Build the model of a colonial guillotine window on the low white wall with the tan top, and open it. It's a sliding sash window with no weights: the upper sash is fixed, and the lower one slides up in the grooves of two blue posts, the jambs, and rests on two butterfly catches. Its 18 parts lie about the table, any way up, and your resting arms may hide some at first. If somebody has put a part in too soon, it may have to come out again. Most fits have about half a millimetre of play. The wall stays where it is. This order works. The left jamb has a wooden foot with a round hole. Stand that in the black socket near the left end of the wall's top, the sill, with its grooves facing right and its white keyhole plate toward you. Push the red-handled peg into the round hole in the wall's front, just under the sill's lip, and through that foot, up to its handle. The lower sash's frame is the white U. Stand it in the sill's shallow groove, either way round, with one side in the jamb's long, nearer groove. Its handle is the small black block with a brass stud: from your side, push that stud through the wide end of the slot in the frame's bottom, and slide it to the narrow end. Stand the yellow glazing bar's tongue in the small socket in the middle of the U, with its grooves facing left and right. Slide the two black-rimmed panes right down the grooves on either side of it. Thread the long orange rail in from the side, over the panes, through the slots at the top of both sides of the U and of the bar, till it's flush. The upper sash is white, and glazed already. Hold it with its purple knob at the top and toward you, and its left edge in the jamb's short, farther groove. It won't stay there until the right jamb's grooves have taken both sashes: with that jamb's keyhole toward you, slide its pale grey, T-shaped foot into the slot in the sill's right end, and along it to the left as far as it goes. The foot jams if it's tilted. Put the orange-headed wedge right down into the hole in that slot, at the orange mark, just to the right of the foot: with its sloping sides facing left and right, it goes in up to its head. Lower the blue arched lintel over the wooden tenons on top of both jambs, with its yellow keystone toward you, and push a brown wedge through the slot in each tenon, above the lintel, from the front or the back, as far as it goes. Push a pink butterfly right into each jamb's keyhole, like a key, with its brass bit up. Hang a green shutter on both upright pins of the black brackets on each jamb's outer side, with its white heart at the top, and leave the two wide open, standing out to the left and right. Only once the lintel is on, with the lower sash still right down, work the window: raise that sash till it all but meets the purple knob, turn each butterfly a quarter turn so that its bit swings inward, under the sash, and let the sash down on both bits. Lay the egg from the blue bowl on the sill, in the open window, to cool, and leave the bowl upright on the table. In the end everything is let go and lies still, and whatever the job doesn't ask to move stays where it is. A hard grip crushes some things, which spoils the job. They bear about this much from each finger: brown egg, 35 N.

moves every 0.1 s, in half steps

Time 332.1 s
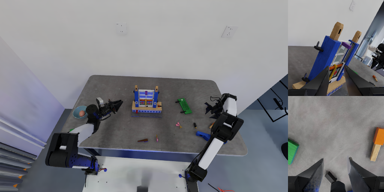C550 R628704368486598513564519425033 L464662371580498560555460427022

R576524458481510481500 L485502491511510515500
R574520460481508481500 L483502489511510515500
R578522462481508481500 L477502489513512519500
R582526456481510481500 L475502489513512519500
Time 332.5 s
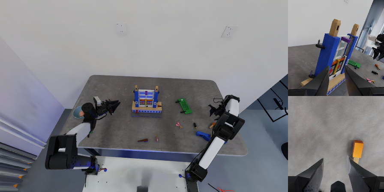C550 R638708366494600507562509422033 L459662370583503556554472421022

R564518457483508485500 L487504491509510514500
R540506468487506489500 L481504491511512517500
R527502473489504491500 L473502489515514521500
R525502473490504493500 L473504489513514519500
